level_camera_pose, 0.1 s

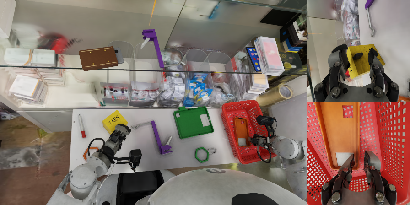R 695 827 167, 2 94 34, 100 0 -5, 21. L 49 773 161, 51 43 75, -1 87 -49, 44. Camera 855, 20 91 36, 98 -22 0
R674707292502594534600500495021 L512693290551543575499587451044

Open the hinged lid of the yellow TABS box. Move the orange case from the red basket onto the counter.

R674708292502594534600500495020 L512692292551542575505586449044
